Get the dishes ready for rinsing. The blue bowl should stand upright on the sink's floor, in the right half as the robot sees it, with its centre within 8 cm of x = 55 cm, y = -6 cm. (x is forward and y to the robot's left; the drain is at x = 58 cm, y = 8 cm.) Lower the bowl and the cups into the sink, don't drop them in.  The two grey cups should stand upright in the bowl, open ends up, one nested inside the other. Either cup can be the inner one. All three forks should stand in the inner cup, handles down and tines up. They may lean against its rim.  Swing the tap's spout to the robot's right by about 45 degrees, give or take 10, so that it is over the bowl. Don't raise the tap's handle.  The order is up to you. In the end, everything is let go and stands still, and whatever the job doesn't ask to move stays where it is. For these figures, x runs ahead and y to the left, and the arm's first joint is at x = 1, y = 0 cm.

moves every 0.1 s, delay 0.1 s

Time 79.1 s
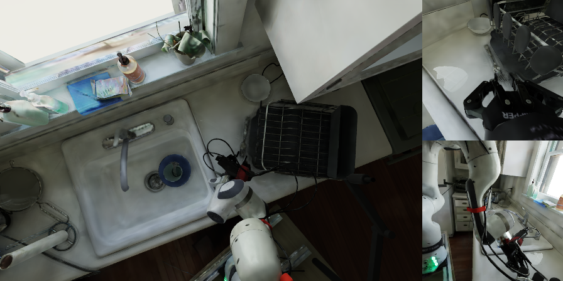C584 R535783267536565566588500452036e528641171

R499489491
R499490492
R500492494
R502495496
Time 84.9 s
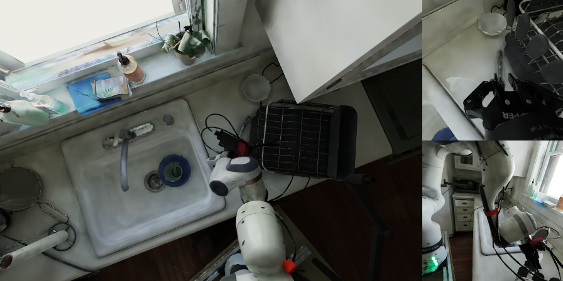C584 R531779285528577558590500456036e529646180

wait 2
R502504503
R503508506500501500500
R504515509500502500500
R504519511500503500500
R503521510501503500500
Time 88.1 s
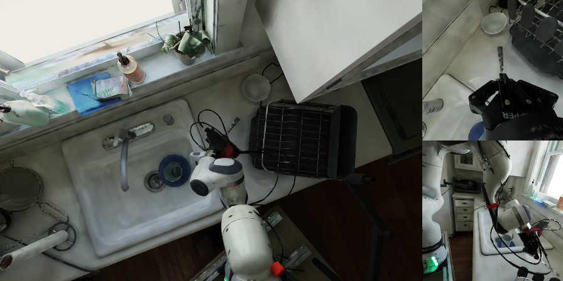C584 R513774285528577558574521436008e525644176

R470468462518552538492
R469469463519553539492
R469469464519554540492
R469469465519554540492
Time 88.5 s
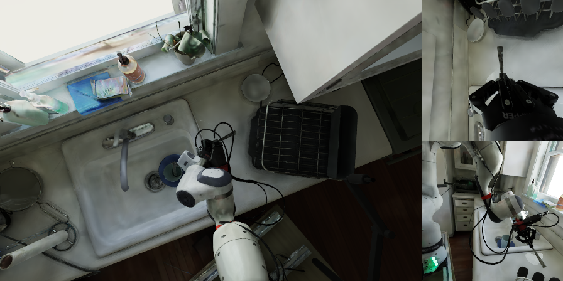C584 R502766278527576558519555419008e524640166

R468470464519553540492
R466471463519552539492
R458475459517550537492
R450479455515548534492
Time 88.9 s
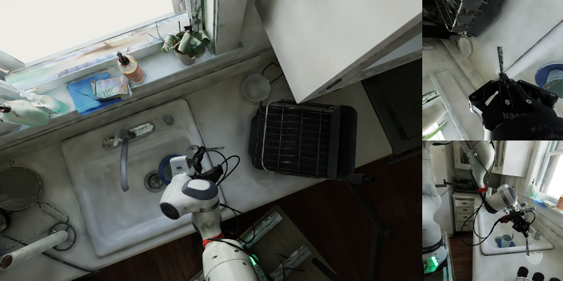C584 R489758271527576559453564440008e523637158

R440484451513545532492
R433487449512543530492
R435494454511541529492
R439499461510541528492
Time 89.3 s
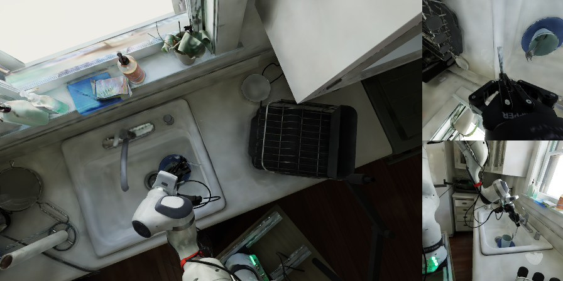C584 R470754258527577558414546480008e520636153

R457516475509540527492
R472531486508539526492
R488542496507534523492
R497545502506530520492
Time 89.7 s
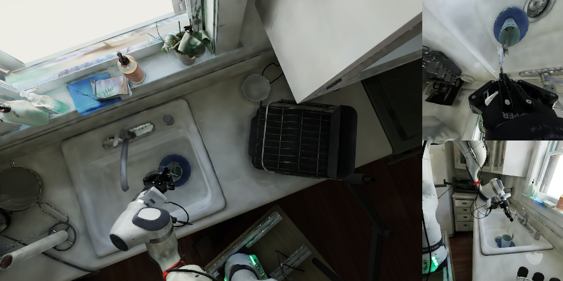C584 R456757249527578556404518521008e515637154

R499537504505522515492
R499528505503516512492
R499516505501509507492
R498508504500504504492
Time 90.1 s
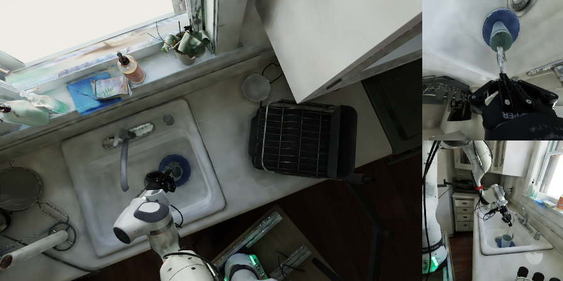C584 R456768250529579554410502544008e511640161

R498502503
R499501502
hold
hold
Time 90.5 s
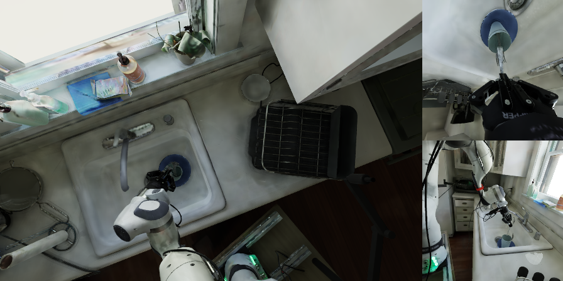C584 R455769250528580554412500547008e511641163

hold
hold
hold
hold
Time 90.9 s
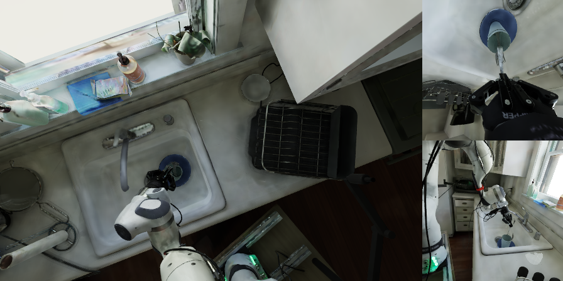C584 R455769251528580553412499547008e511641163

hold
hold
hold
hold
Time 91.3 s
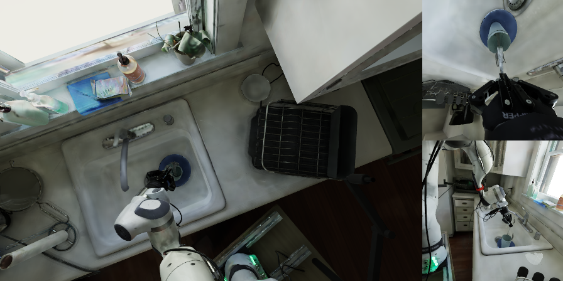C584 R455769251527580553411500546008e510641163

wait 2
R500509499
R500518499
R500534499
R499547499
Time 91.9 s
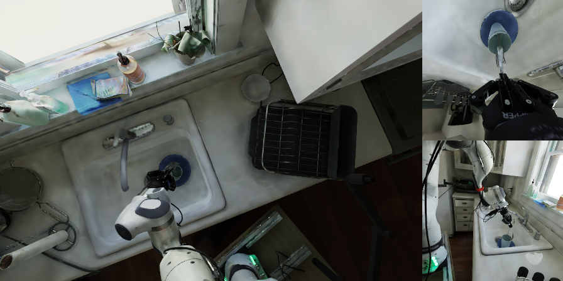C584 R455771250527580553411501545008e510642164

R498557499
R496562500
R494559502501502502492
R492555504502502502492
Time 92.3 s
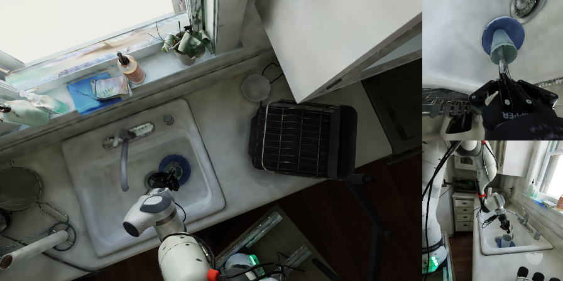C584 R457787249528580553410502544008e505647172

R490546504502502502492
R489538503502502502492
R490524503502502502492
R491513504502502502492
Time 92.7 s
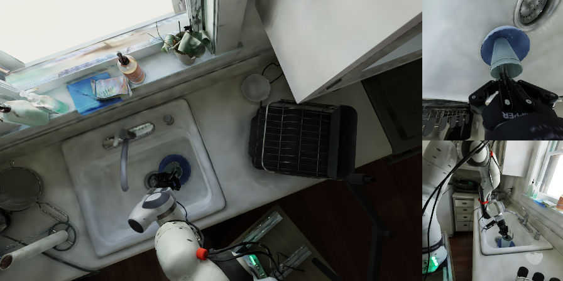C584 R456801248528580553410502545008e499654179

R493504506502502502522
R494499506502502502522
R495498505502502502521
R496498504502502502512
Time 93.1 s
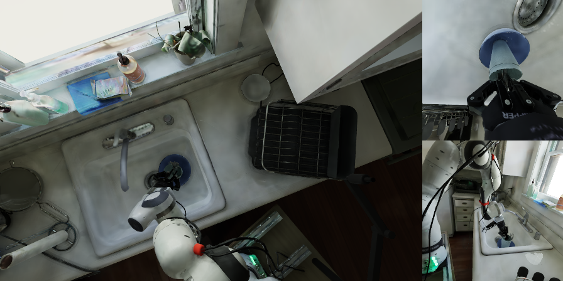C584 R455803248528580553411502545022e497656180

R494492497
R492485490
R487472479500502501500
R484458469499503501500
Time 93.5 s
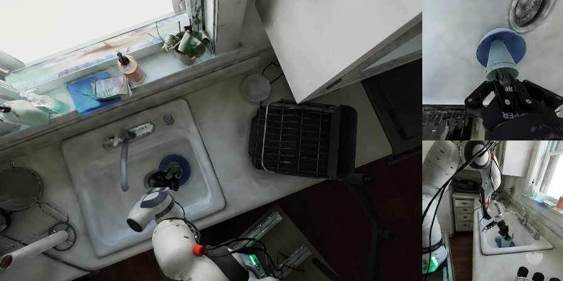C584 R453802248527580553411499546030e497655179

R480444457497506501500
R479434449496508501500
R477429443494511502500
R476427440493513503500
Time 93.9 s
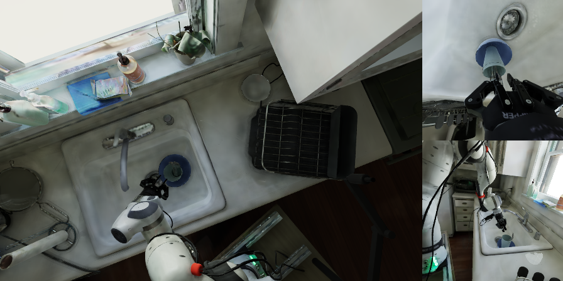C584 R442788238526583550415496552030e499649171

R473430443492514504500
R469434448491514504500
R457442462491514504482
R446449474490514504482
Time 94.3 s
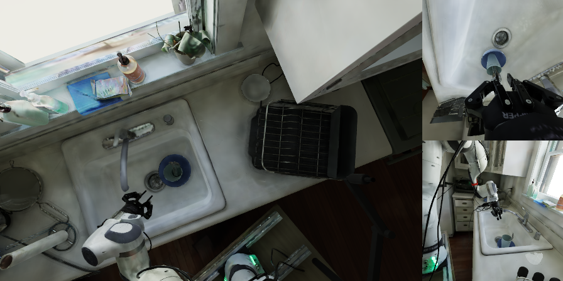C584 R431768223527588540424494564028e503642160

R436462492489515504473
R430474505488515504482
R434492524487515504491
R441506538486516505500
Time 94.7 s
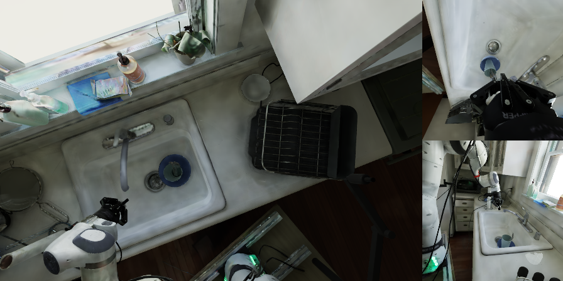C584 R413753221525591532434492575000e499645161

R462515545486515504500
R481518547487513504500
R504514536489507503500
R520508525491502502500
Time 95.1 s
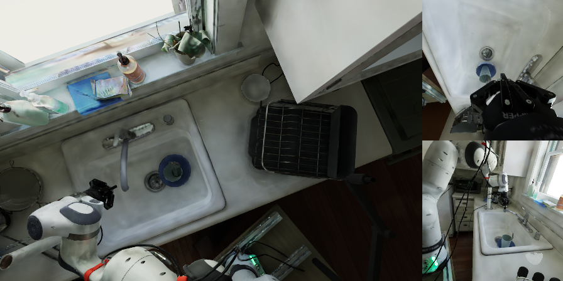C584 R402756235523595521446494584000e491654172

R532502512493496501500
R538499504494493501500
R545498500495490501500
R551496499496490500500
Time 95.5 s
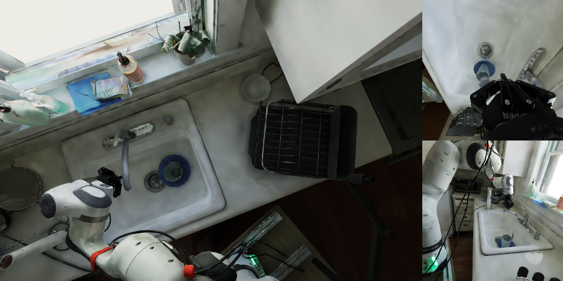C584 R409759244522596517445498583000e493655175

R554495501496489500500
R554495503497489500500
R552496506497489501500
R550497508497489501500
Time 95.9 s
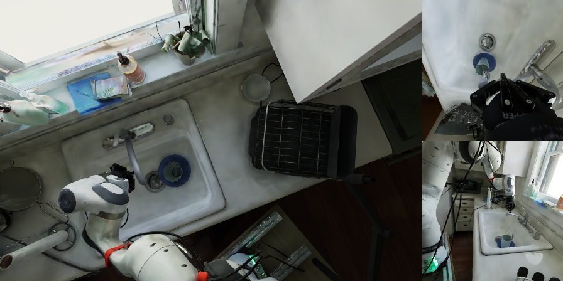C584 R422758248521596519437499578000e500650173

R545497508497489501500
R540497507497490501500
R534497506497490501500
R530498505497489500500
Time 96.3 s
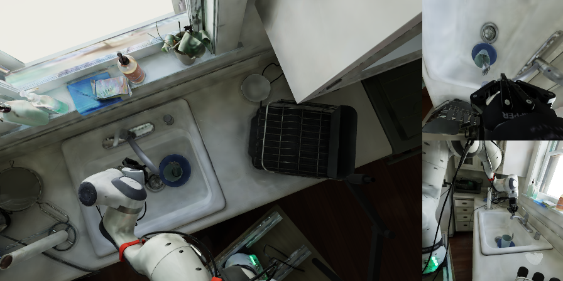C584 R433758255519596521430499571000e505646171

R522498500497492500500
R515498496497495501500
R507493487497497501500
R502488480497498501500
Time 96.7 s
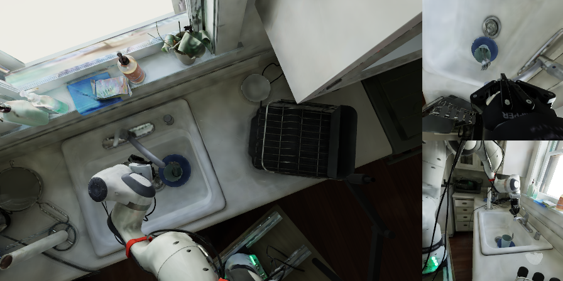C584 R438758258518596521425499566000e508645170

R501475468498498501514
R501464457497498500510
R509450446497498500540
R517440439497499499540
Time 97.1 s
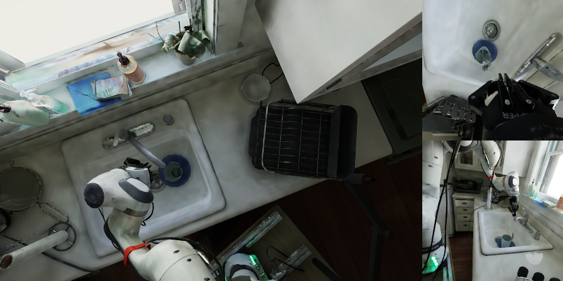C584 R436752253516596522425498566012e510642166

R523440440497499499540
R527445443498499498540
R525459453498499498540
R522472461497499498540
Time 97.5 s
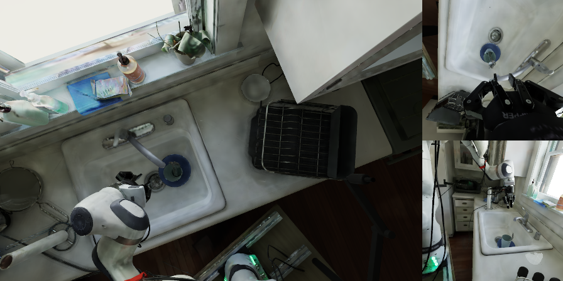C584 R438734240516596522425497566043e516637152

R517487472496499499540
R513497479496499499531
R510502484496499499523
R509504486496499498514
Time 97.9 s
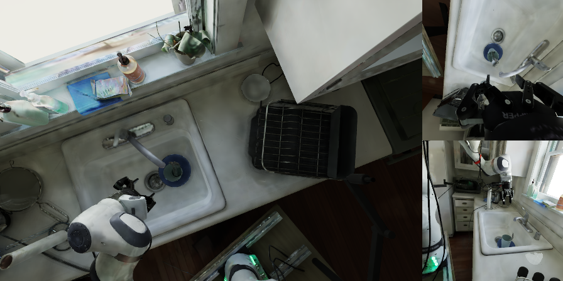C584 R441728235516596523425497566078e520635145

R508503487496499499505
R507502488496499499500
R506501490497499499500
R505499493
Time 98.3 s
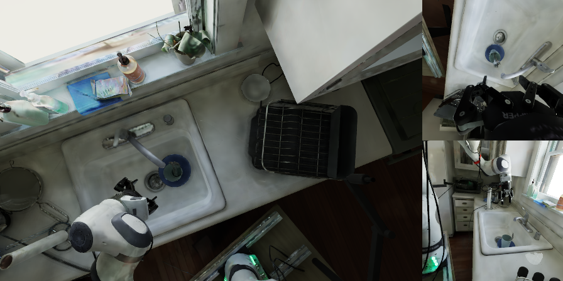C584 R442729233516597520424499566088e520635144

R504499496
R502499499
hold
hold
